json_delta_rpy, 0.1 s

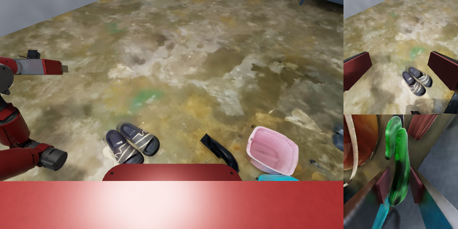R -145 -746 59, -6 -25 -97, -98 22 0, 29. L 564 437 608, 73 4 -68, 3 -100 -2, 92. Base. Camera 95 1 1008, 56 0 -83, 0 -100 0

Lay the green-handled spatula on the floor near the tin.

{"right": {"position": {"x": -2.5, "y": -0.7, "z": -3.6}, "rotation": {"roll": -0.1, "pitch": 0.2, "yaw": -0.3}, "grip": 0.00}}
